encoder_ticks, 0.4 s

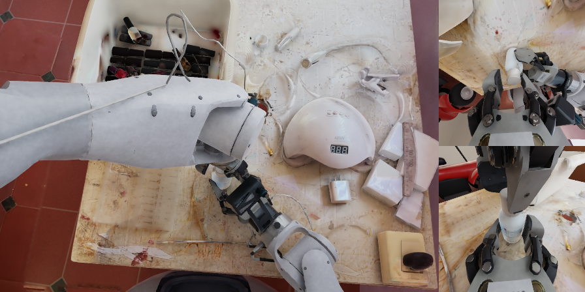R joints -112 -81 75 -111 -90 -30 7, 377 9 50, 68 73 -11, 73 -68 0, 46. L joints -23 -85 36 -91 -58 37 -47, 376 10 108, 1 1 -100, -36 -93 -2, 39. Camera 169 -5 853, 32 3 -95, 8 -100 0
771,1129,2903,781,1029,1711,2128,46,1783,1086,2453,1009,1385,2473,1518,39

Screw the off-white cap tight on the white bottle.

771,1129,2903,781,1029,1710,2128,2,1822,1112,2407,1008,1307,2596,1583,0
